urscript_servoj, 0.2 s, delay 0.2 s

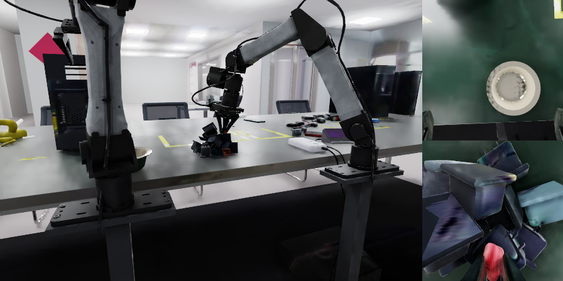R joints 35 118 95 -57 -5 17, 349 -47 87, 10 18 -98, 33 -93 -14, 15. L joints 13 78 98 -83 7 11, 280 355 311, 46 -1 -89, 0 -100 1, 98. Camera -446 277 237, 92 -32 -22, -33 -94 0
servoj([0.6125, 2.0590, 1.6641, -0.9928, -0.0889, 0.2939]) # right
rq_move(217) # right
servoj([0.2318, 1.3620, 1.7064, -1.4545, 0.1178, 0.1950]) # left
rq_move(0) # left

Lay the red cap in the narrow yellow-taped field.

servoj([0.5547, 2.0271, 1.8323, -1.1697, -0.0849, 0.2428]) # right
rq_move(255) # right
servoj([0.1845, 1.3443, 1.6695, -1.4326, 0.1055, 0.1726]) # left
rq_move(93) # left
